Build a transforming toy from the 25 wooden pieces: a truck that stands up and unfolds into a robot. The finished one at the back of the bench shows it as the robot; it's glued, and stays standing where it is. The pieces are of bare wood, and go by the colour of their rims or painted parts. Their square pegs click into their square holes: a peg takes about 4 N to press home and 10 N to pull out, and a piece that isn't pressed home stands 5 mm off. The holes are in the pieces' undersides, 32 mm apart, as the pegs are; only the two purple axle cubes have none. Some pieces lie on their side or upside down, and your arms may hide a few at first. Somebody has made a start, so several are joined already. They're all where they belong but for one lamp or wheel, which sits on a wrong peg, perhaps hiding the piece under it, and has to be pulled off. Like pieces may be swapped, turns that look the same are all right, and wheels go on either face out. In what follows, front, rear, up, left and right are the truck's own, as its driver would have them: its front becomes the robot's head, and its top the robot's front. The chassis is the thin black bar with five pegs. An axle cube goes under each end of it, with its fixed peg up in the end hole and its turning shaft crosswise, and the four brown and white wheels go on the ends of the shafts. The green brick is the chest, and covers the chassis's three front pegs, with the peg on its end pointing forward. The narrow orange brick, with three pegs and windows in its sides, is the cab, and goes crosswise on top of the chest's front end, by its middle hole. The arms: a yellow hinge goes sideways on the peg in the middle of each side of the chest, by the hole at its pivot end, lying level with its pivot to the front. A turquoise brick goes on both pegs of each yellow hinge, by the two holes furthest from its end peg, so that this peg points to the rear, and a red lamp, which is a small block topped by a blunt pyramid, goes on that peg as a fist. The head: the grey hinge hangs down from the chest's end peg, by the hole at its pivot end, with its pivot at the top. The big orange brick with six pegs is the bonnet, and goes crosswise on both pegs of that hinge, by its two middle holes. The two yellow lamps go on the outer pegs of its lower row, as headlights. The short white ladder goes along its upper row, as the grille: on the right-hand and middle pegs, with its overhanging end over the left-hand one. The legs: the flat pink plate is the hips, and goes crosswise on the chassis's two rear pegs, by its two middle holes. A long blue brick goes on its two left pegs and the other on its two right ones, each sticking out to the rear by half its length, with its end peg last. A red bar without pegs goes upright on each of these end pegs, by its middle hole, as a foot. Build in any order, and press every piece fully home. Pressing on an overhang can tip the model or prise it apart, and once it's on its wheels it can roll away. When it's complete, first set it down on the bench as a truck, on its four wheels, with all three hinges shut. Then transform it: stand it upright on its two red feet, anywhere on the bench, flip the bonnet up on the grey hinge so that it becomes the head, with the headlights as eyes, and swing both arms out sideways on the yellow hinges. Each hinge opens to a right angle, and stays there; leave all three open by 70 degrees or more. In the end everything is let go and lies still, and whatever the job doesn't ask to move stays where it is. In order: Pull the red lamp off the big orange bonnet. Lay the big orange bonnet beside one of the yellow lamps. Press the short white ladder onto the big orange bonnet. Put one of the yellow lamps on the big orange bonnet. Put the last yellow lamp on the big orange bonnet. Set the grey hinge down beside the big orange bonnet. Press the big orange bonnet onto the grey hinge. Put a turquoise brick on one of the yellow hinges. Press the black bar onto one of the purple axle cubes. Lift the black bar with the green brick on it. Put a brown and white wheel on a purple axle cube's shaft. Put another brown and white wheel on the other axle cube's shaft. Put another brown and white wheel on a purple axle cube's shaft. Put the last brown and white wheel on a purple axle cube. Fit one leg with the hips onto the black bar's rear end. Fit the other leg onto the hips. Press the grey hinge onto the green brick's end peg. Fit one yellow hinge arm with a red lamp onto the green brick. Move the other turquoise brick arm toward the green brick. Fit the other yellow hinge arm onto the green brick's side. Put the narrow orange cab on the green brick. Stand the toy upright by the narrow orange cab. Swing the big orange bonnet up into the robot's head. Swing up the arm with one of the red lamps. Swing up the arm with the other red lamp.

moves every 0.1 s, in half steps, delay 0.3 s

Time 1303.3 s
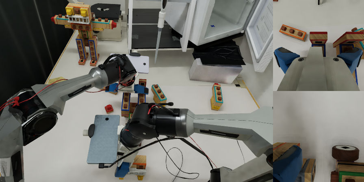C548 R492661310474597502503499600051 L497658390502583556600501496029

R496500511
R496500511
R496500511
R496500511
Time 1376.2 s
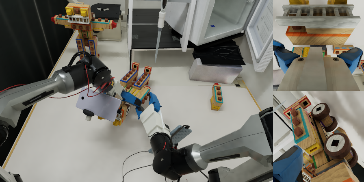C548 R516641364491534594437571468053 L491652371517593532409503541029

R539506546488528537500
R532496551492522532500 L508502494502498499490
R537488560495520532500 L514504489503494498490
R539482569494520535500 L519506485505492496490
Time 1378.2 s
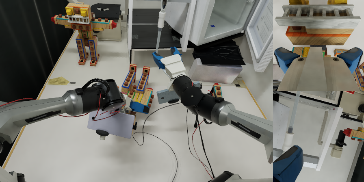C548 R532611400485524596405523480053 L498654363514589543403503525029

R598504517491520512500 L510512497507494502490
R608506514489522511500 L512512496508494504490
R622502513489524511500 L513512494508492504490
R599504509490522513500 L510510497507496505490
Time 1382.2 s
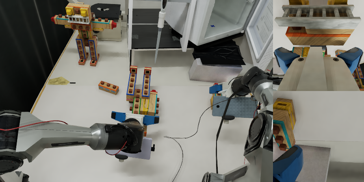C548 R597651386511584553401507509053 L507660357508578562401501511029

R514520492499520518500
R508516494500516516500
R500510497501512512500
R498506497501506507500
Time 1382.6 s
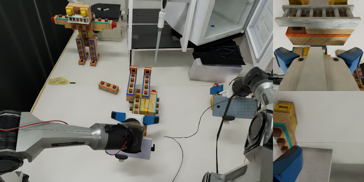C548 R599652385511585552401505512053 L507660357508578562401501511029

R498506497
R499506496
R499504496
hold
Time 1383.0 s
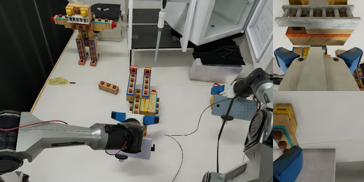C548 R599653385509585552402500518053 L507660357508578562401501511029

hold
hold
R512492519497500500500 L500500500499500498519
R523486535494500499500 L500500500499500498519
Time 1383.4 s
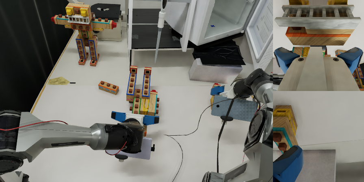C548 R599654385509585551402499518053 L507660357508578562401501511029

R522484534 L503476500499500498515
R516486520 L504474492
R508492507 L492462496494500499500
R504494502 L481456502493500498500
R505494503 L480468503492502496500
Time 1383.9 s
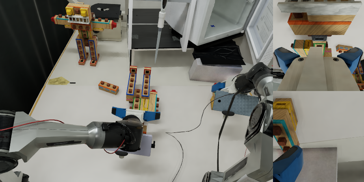C548 R601653389508587549402498518053 L508654359510575565401502512047

R504494505 L471472512492502496500
R502496503 L466472514492502493500
L465472517494502492500
L460474517494502492500
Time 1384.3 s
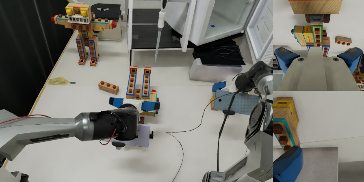C548 R602653389508587549402499518053 L505642362512574566401504513047

L456478515495502494500
L456484512496502495500
L452494510496502495500
L446500509495500497500
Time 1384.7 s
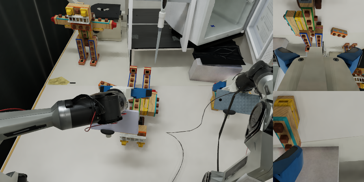C548 R602653389509587549402500518053 L497631367515572568401508513047

L445502510495500497500
L442506507496500498500
L441510503496500498500
L440514501494500499500
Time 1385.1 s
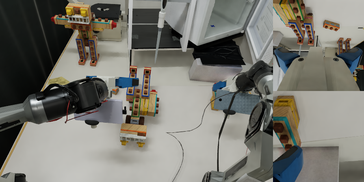C548 R602653389509587549402500518053 L485623371514569571401509511047

L440518499496500501500
L441520496496498501500
L439522494496498501500
L440524491496498501500
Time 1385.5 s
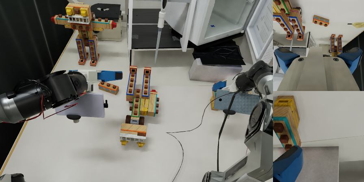C548 R602653389509587549402500518053 L470619374511568573401508507047

L440528489496498501500
L442530487496498501500
L444534483494496502500
L444534480494496502500
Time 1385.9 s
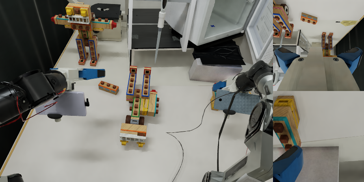C548 R602653389509587549402500518053 L455618374506566575400505503047

L443534479494496502500
L441538473494496502500
L441540470494496502500
L444540470494496502500
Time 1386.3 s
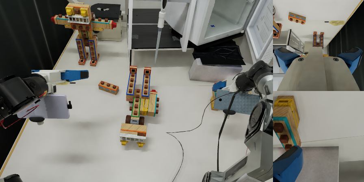C548 R602653389509587549402500518053 L441618372499565576400502497047

L447540468495496504500
L457540468495496504500
L468540472494496502500
L474536477494498502500
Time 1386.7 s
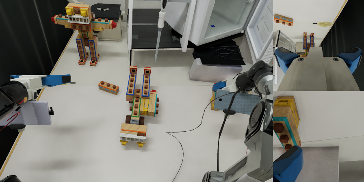C548 R602653389509587549402500518053 L426620367492564576400498491047

L480536480494498502500
L488536484493500501500
L496534488493500501500
L500532490493502501500
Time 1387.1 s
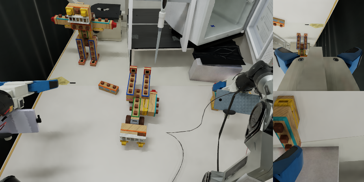C548 R602653389509587549402500518053 L416621362487562577401496487047

L505534491493502498500
L504532492493502498500
L507532492493502498500
L508532494493502498500
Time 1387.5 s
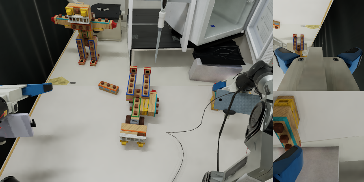C548 R602653389509587549402500518053 L412622359484562577401493485047

L513532497492502496500
L514530499492504496500
L518528501492504496500
L522526503493504495500
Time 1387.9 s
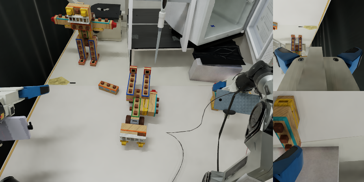C548 R602653389509587549402500518053 L410623358482562577402492483047

L525526503495506494500
L525528503493504495500
L524522504495504494500
L519514505496504495500
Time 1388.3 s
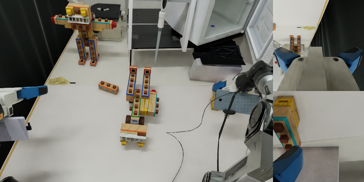C548 R602653389509587549402500518053 L409623357481562576402491483047

L514508504
L507506502
hold
hold
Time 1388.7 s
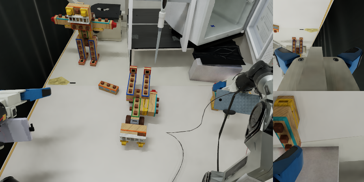C548 R602653389509587549402500518053 L411626357483564575402493484047

hold
hold
hold
R501518504
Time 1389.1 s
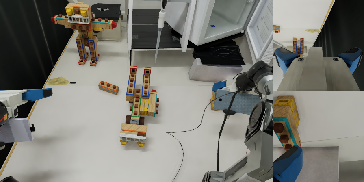C548 R602653389509587549402500518053 L412626357484564575401494485047

R500532510
R501536512
R503536510
R500532510
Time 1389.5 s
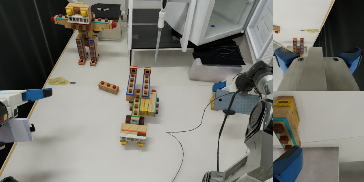C548 R602654389509587549402499518053 L412626357484564575401493485047

R500528510
R501522507
R499520506
R499520506
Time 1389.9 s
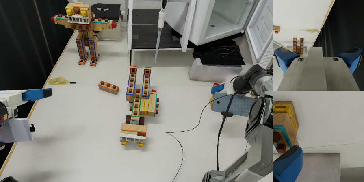C548 R603659391509587548402500518053 L412626357484564575401493485047

R499522506
R499520506
R500514503
R500508503
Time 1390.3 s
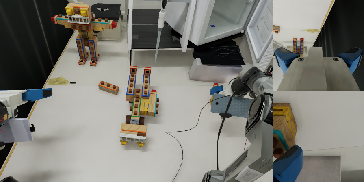C548 R603662392509587548402500518053 L412626357484564575401493485047

R498506501
R500506500
R500504500
R498504501
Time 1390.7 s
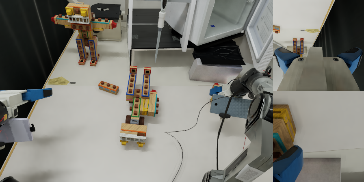C548 R603663392509587548402500518053 L412626357484564575401493485047

R497504500
hold
hold
hold
hold
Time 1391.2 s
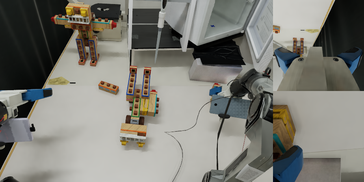C548 R603664392509587549402500519053 L412626357484564575401493485047

hold
R500500500500500500460
R500500500500500500460
R502500499500500500462
R502500499500500500472
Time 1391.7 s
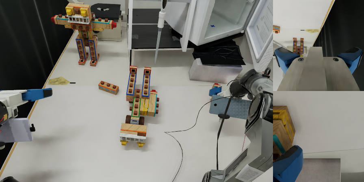C548 R603664392509587549402500519046 L412626357484564575401493485047

R500500500500500500472
R500500500500500500472
hold
hold
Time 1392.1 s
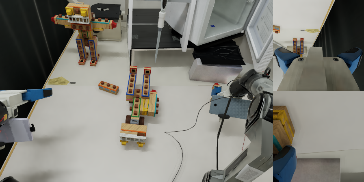C548 R603664392509587549402500518029 L412626357484564575401493485047

R498476501
R498450501
R479416499504500502490
R464386500508500501490
R447368494513502500490
R438366485514504499490
R435368472516506500490
R436370464515508503490
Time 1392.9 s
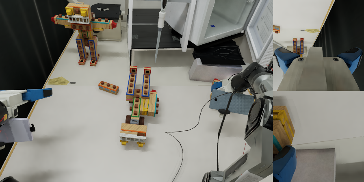C548 R598654392507586550402497519029 L412626357484564575401493485047

R433374464517508505490
R430376463519508505490
R421382478521504507490
R414388491522502508490
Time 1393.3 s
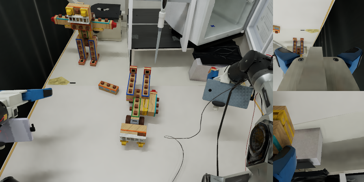C548 R586635388507583556402494521029 L412626357484564575401493485047

R419410510520498510490
R428428521518496506490
R434440529515494506490
R460452524512496503490
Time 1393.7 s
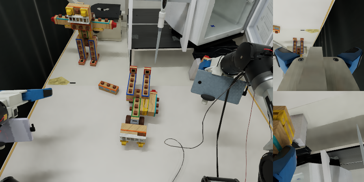C548 R570619386502577563403487520029 L412626357484564575401493485047

R458462531512494503490
R447468539512492503490
R434466549512490503490
R454466541512494503490
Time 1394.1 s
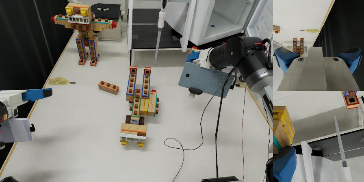C548 R559613388496574567403481515029 L412626357484564575401493485047

R453466537512494503490
R443466537514492502490
R431466542515490503490
R450468534512494503490
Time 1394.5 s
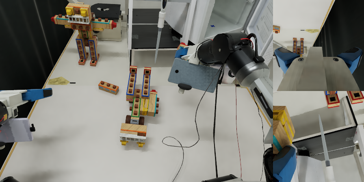C548 R548612393490573568403478509029 L412626357484564575401493485047

R449468532512494503490
R439466530512492503490
R428466534514490504490
R445468528512492506490
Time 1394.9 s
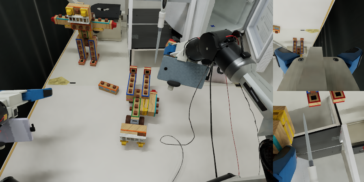C548 R538611397485571569403476503029 L412626357484564575401493485047

R445470523512492506490
R436470522511490504490
R419470523512490506490
R441470519511492504490
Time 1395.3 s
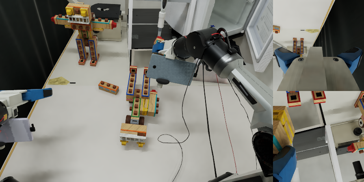C548 R527611400480569569403474497029 L412626357484564575401493485047

R442476517511494504490
R436480515510492503490
R424482517507490502490
R443478515507492502490
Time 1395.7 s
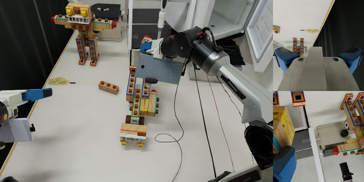C548 R515612401474568569404472491029 L412626357484564575401493485047

R443484512508492501490
R437492507506490501490
R427498507504490499490
R445490508504492499490
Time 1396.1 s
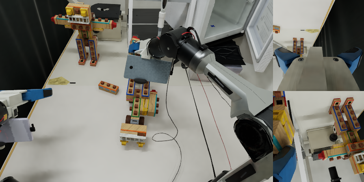C548 R505613401470568567405472486029 L412626357484564575401493485047

R447494504506492498490
R443502502503492495490
R435512498502492493490
R452504500503494495490
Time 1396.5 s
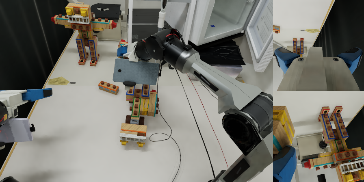C548 R493617400466570564406472481029 L412626357484564575401493485047

R456512496501494492490
R455518495500492490490
R447526491499492488490
R462516494501494492490
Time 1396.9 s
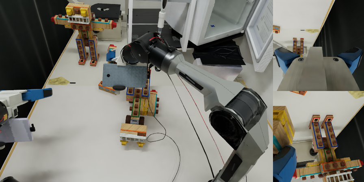C548 R483622399465572561406475476029 L412626357484564575401493485047

R463520491500494490490
R459524489500494487490
R453532489499494486490
R467520490501496489490
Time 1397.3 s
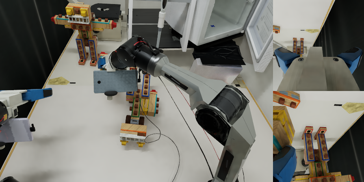C548 R475629396466575557406479472029 L412626357484564575401493485047

R469522486501496489490
R466524486501496489490
R456532483502494486490
R469520489501496489490
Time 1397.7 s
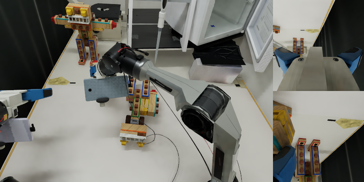C548 R467638392470580552406485469029 L412626357484564575401493485047

R472524487501496489490
R471528482503496488490
R467534480503494485490
R464538477502494486490
